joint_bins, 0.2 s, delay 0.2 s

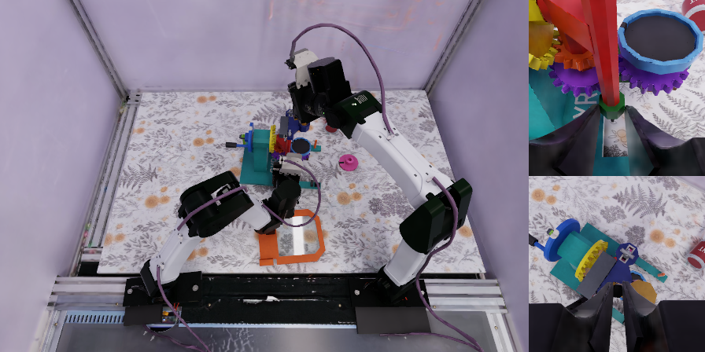R joints 31 97 101 -40 3 0, 405 -55 303, 72 40 -56, 50 -86 2, 11. L joints -63 129 58 60 -53 -5, 380 -38 69, 99 -8 -8, -8 -100 -4, 22. Camera -194 15 965, 51 2 -86, 1 -100 -1

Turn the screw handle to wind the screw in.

128 128 128 128 128 128 0 128 128 127 129 128 128 0
